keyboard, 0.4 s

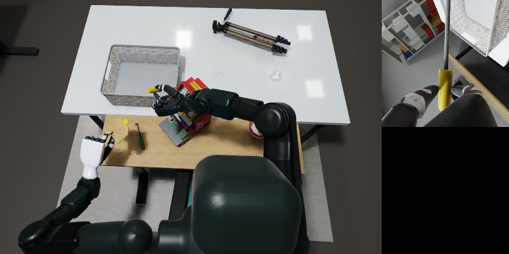R -144 794 486, -64 26 73, -32 77 -55, 16, tips -31 63 213, -23 97 206, -28 67 143, -46 80 131, -69 90 130. L -322 909 360, 51 16 85, -26 -91 33, 4, tips 10 82 216, 3 109 212, 16 73 152, 34 84 140, 58 94 142. Camera 1137, -1 92 39, 100 1 0

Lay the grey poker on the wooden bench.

R> d9 r6 w4 k1 j4 x16 L> x4
